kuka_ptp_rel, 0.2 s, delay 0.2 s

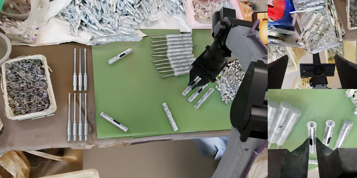R joints -9 125 93 -59 0 37, 378 -353 20, -2 0 -100, -73 -69 2, 12. L joints 11 86 111 -88 6 9, 272 355 315, 46 -1 -89, 1 -100 1, 87. Camera -1 1 870, 38 -18 -91, -7 -98 17

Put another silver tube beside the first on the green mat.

R: PTP_REL {A1 0.12, A2 -0.02, A3 -0.02, A4 -0.09, A5 0.34, A6 -0.16}
R: GRIP(24.8)
